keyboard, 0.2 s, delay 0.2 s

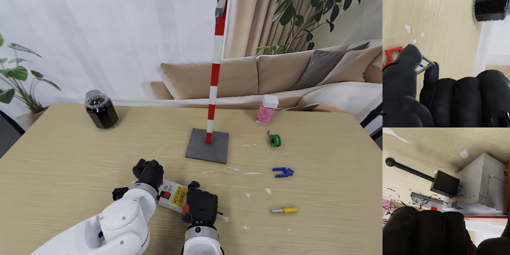R 17 591 205, -33 86 39, -39 25 -89, 76, tips -17 -87 213, -3 -195 208, -4 -128 129, 4 -129 100, 23 -132 101. L -171 542 268, -56 80 21, 35 0 94, 19, tips -10 146 192, -1 165 183, -21 139 96, -6 135 87, 10 128 81. Camera 621, -1 74 68, 100 1 0

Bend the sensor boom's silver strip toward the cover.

R> s1 x40 L> a1 f1 l1 x19
